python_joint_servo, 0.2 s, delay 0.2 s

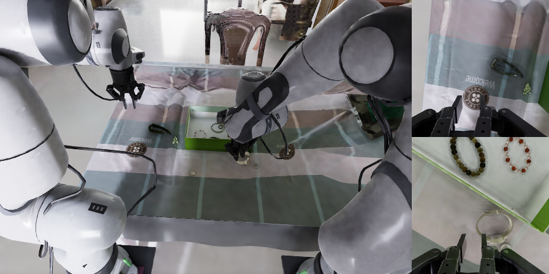R joints 17 12 10 -143 -5 155 -2, 418 -83 58, 1 0 -100, 54 -84 0, 25. L joints -4 6 9 -127 -1 133 -6, 538 345 179, 0 0 -100, 16 -99 0, 30. Camera -214 24 800, 70 2 -72, 6 -100 2
right.servo_j([0.303, 0.204, 0.173, -2.496, -0.079, 2.699, -0.039])
right.gripper.move(0.025)
left.servo_j([-0.074, 0.110, 0.149, -2.213, -0.012, 2.313, -0.100])
left.gripper.move(0.030)

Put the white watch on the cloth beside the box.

right.servo_j([0.307, 0.305, 0.160, -2.447, -0.116, 2.740, -0.015])
